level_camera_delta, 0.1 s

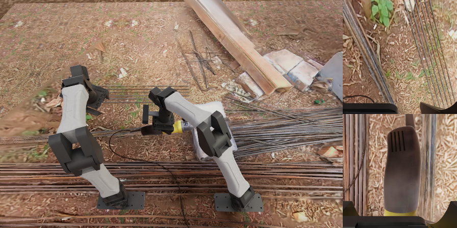R -24 812 410, -21 97 -12, -6 11 99, 46. L -328 694 477, -18 91 36, 34 -29 90, 73. Camera 959, -2 85 52, 100 2 0

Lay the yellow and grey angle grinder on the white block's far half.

R548437537514496514454 L500500500500500500501
